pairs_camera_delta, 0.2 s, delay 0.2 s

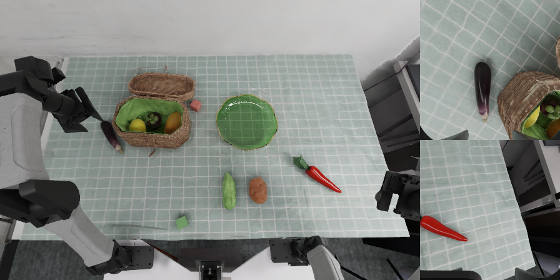R 496 164 521, 33 -16 93, 94 13 -31, 74. L -392 -51 651, 0 9 100, 83 -56 5, 61. Camera 755, 0 -33 -94

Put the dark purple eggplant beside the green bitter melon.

R: position x=+0 y=+0 z=+0 grip=+1 | L: position x=-32 y=-10 z=+33 rotation rx=+1.0 ry=+2.7 rz=+0.4 grip=-1
